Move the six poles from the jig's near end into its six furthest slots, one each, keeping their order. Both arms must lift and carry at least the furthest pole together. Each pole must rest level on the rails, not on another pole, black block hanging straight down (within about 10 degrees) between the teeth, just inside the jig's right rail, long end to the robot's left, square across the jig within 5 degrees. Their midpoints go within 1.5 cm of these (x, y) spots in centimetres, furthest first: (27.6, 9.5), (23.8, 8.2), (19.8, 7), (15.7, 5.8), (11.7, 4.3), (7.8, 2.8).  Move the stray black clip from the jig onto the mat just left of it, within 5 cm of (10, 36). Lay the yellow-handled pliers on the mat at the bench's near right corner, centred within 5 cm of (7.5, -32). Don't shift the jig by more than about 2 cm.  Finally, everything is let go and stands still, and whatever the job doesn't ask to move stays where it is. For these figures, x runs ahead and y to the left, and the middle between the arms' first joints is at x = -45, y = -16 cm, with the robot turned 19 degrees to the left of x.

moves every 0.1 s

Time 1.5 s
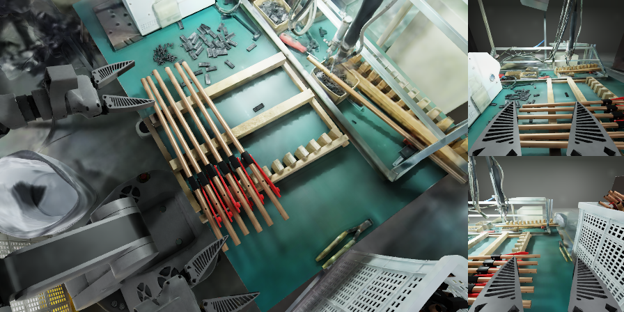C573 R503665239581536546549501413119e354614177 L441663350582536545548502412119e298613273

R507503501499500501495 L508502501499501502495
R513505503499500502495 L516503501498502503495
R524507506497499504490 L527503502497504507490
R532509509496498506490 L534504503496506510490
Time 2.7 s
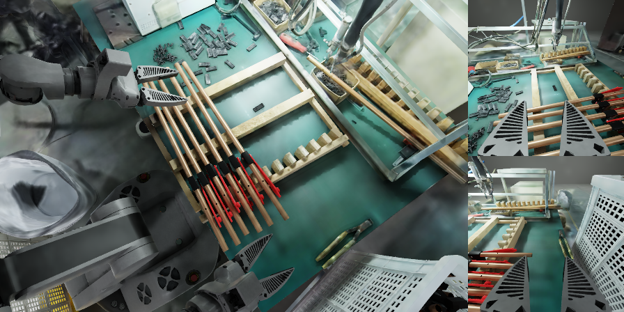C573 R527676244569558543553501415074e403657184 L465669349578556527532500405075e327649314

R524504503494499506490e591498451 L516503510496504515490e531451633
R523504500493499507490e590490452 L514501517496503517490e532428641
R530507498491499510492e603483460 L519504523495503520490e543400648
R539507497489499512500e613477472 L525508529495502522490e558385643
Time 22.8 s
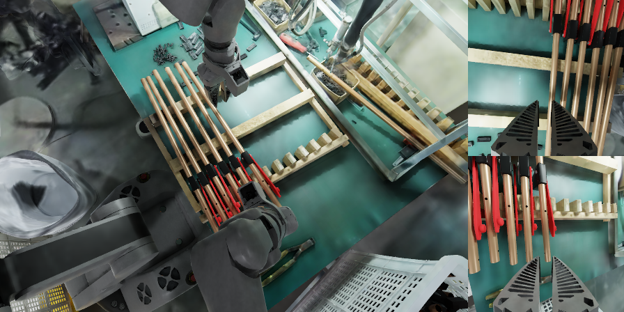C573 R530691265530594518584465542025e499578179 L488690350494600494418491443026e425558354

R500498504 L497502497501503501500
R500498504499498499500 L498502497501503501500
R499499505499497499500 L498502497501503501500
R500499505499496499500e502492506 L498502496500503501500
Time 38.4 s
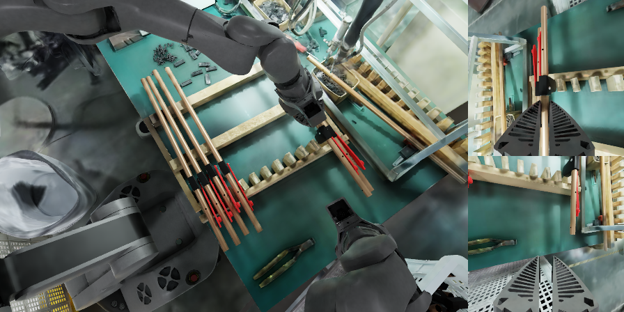C573 R570673254531593517582464545026e496576173 L558687332547588496420541456015e439581341

hold
hold
L500501502501501498500
L501502504502502495500
L500506504501501496500
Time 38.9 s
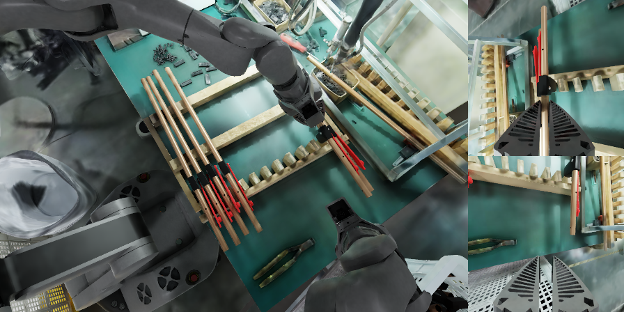C573 R570673254531593517582464545026e496576173 L559687332551586497421545458015e437582343

L498509504501500498500
L499514502
L499519501
L499521500
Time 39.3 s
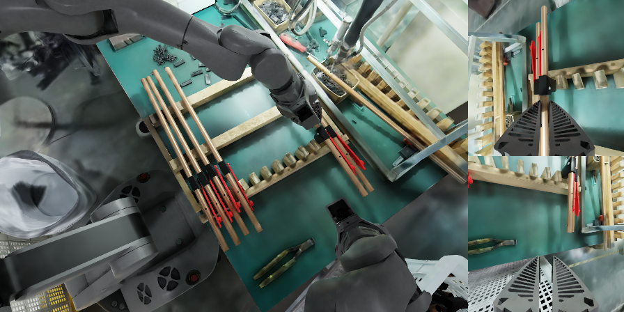C573 R570673254531593517582464545026e496576173 L558693333552586498422546459015e437585344

L499522499
L500517499
L500513499
L500508499
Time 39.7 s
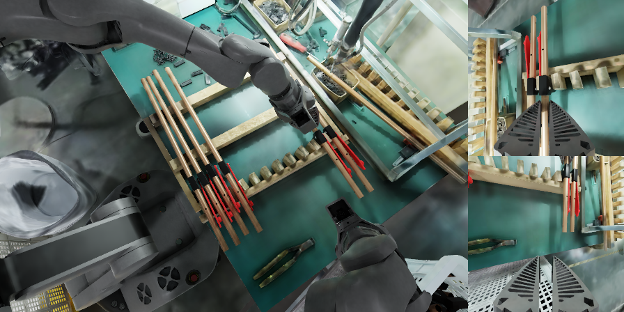C573 R570673254531593517582464545026e496576173 L558698333552586498422546459015e438588342

L500506500
L500503500500500500514
L500501500500500500512
L500501500500500500508
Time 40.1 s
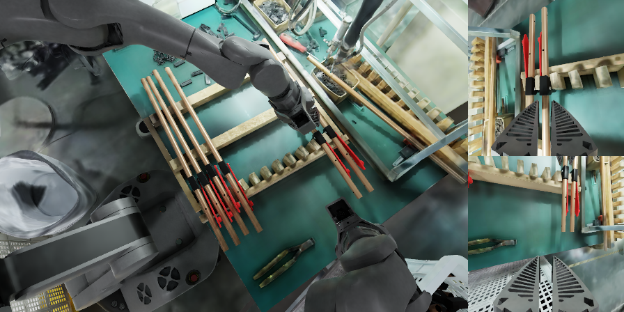C573 R570673254531593517582464545026e496576173 L558700333552586498422546459026e438589342

hold
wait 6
L495492500
L491484500
L478476501
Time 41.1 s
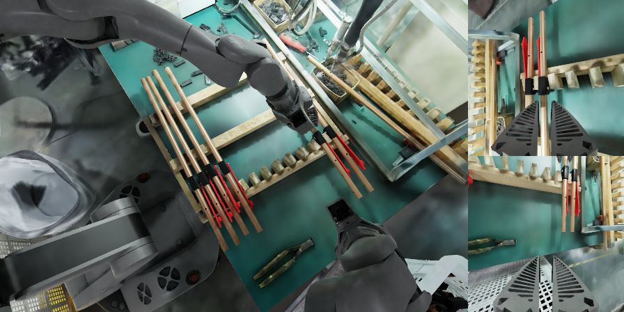C573 R570673254531593517582464545026e496576173 L555697332552586497421546460026e435587346

L466472498499499501500
L450481492498499504500
L440490488497499505500
L433496484496499507500e466500531
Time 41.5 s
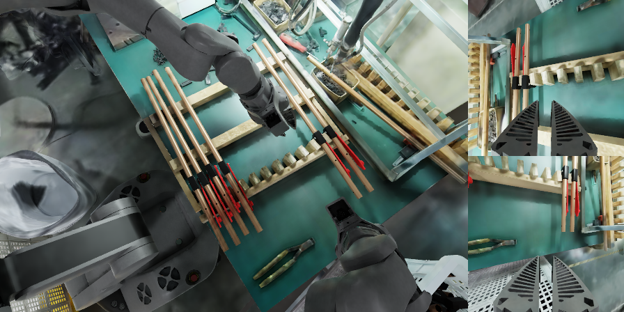C573 R570673254531593517582464545026e496576173 L539691327548588495419542459026e426582358

L432497484496498508500e467503527
L429502483496498509500
L428502481495498510500
L431501482496498509500
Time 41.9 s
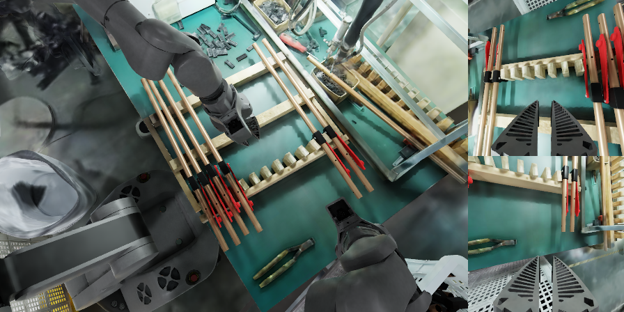C573 R570673254531593517582464545026e496576173 L509690319537592490416529455026e413582367

L433502483496499508500
L442504486497499506500
L452506490498499505500
L466506493499499504500
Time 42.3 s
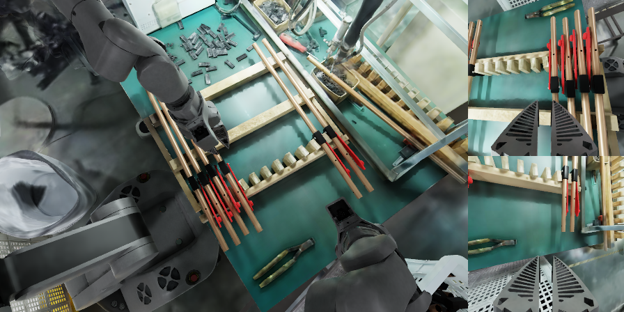C573 R570673254531593517582464545026e496576173 L489691313530594487414521453026e405584372

L477504496
L488502498
L493502499
L497501500
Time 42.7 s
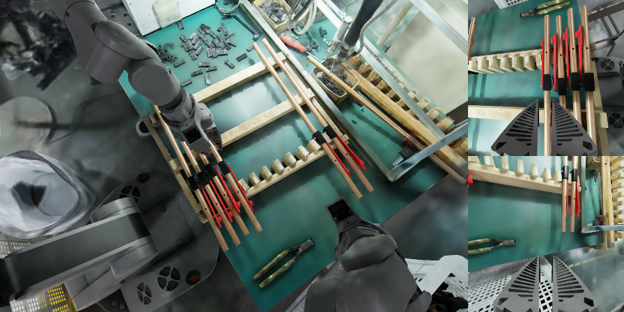C573 R570673254531593517582464545026e496576173 L485692312530595487414520453026e403585372

L497501500
L497500500
L498500500
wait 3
L503507497498500503500
